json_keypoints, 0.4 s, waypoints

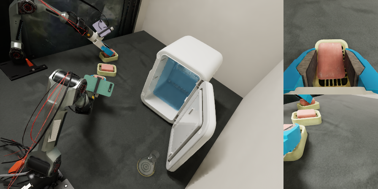R 361 58 54, 55 77 -33, 81 -58 -1, 52. L 547 321 55, 74 5 -67, 9 -100 3, 55. Camera 14 -653 786, 52 50 -69, 83 -50 27
{"right": {"points": [294.9, -34.4, 93.7, 331.4, 79.0, 54.9, 390.0, 37.0, 54.0]}, "left": {"points": [458.2, 314.9, 135.2, 550.4, 283.8, 55.7, 543.4, 358.1, 53.6]}}

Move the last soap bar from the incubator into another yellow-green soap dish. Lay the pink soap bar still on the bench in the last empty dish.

{"right": {"points": [293.0, -35.5, 91.0, 333.9, 74.5, 51.7, 383.4, 39.1, 51.2]}, "left": {"points": [460.5, 312.9, 133.5, 551.8, 287.2, 54.0, 546.7, 347.6, 51.8]}}
